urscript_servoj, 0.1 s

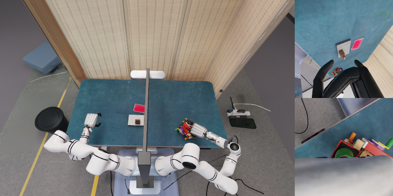R joints -24 -94 112 -89 119 80 65, 246 -389 177, 0 1 -100, 51 86 0, 64, tips -29 84 133, -42 135 149, -35 73 84, -48 74 69, -61 80 56. L joints -29 -61 18 -107 73 95 14, 349 352 213, 31 -64 -70, 90 -4 44, 47, tips 31 86 121, 52 129 139, 44 73 82, 57 75 69, 70 80 55. Camera -156 -2 1303, 54 -1 -84, -1 -100 1
servoj([-0.4274, -1.6333, 1.9485, -1.5576, 2.0816, 1.3895, 1.1398]) # right
rq_move(101) # right
set_thumb([-0.029, 0.084, 0.133]) # right
set_index([-0.042, 0.135, 0.149]) # right
set_middle([-0.035, 0.073, 0.084]) # right
set_ring([-0.048, 0.074, 0.069]) # right
set_little([-0.061, 0.080, 0.056]) # right
servoj([-0.5038, -1.0661, 0.3188, -1.8672, 1.2761, 1.6643, 0.2416]) # left
rq_move(139) # left
set_thumb([0.031, 0.086, 0.121]) # left
set_index([0.052, 0.129, 0.139]) # left
set_middle([0.044, 0.073, 0.082]) # left
set_ring([0.057, 0.075, 0.069]) # left
set_little([0.070, 0.080, 0.055]) # left

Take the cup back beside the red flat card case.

servoj([-0.4261, -1.6376, 1.9459, -1.5528, 2.0783, 1.3895, 1.1340]) # right
rq_move(142) # right
set_thumb([-0.028, 0.088, 0.130]) # right
set_index([-0.043, 0.131, 0.148]) # right
rq_move(132) # left
set_thumb([0.030, 0.086, 0.121]) # left
set_index([0.052, 0.128, 0.139]) # left
